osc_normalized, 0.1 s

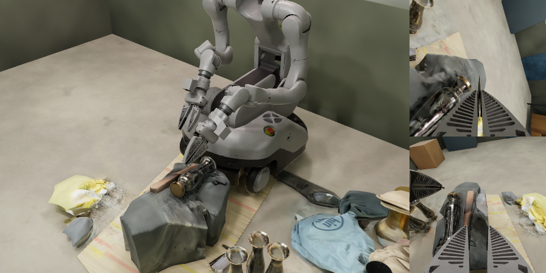R 458 -8 433, 71 17 -68, 9 -98 -15, 40. L 629 165 435, 77 -13 -62, 55 -36 76, 5. Camera 1588 1107 1470, -62 -55 -56, -66 75 0

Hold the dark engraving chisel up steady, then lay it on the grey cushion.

[0.000, 0.000, 0.000, 0.000, 0.000, 0.000, 0.31, 0.028, -0.016, -0.017, 0.054, 0.006, -0.052, 0.97]
